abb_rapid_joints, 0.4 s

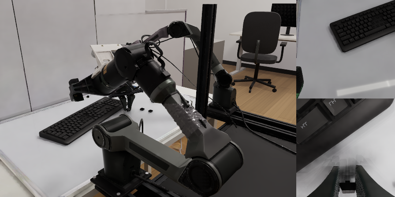R joints 36 127 -88 -1 56 59, 336 -61 28, -3 -1 -100, -37 -93 2, 16. L joints -2 -3 -29 -4 67 8, 103 291 253, 83 -10 -55, -15 -99 -5, 100. Camera -427 667 480, 61 -70 -36, -75 -66 0
T_ROB_R: MoveAbsJ [36.4,126.6,-88.1,-1.0,56.1,58.5], vmax, fine, tool0;
T_ROB_R: g_MoveTo 15.7;
T_ROB_L: MoveAbsJ [-2.3,-2.7,-28.8,-4.1,66.6,7.6], vmax, fine, tool0;
T_ROB_L: g_MoveTo 100.4;

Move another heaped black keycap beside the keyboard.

T_ROB_R: MoveAbsJ [36.3,126.9,-87.2,-1.2,54.7,58.5], vmax, fine, tool0;
T_ROB_R: g_MoveTo 9.5;
